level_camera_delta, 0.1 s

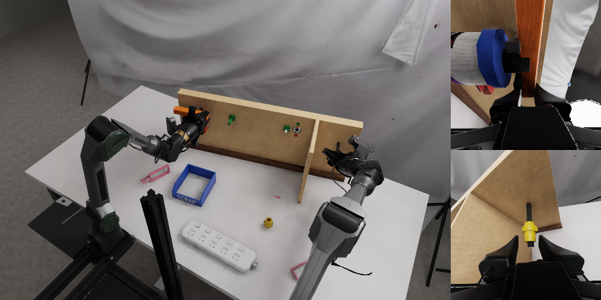R 369 841 802, -12 61 79, 83 50 -26, 39. L -73 792 974, 54 1 84, 1 -100 1, 22. Camera 1018, 0 70 71, 100 0 0

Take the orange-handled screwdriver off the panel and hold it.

R500500500500500500501 L499491500500499500478
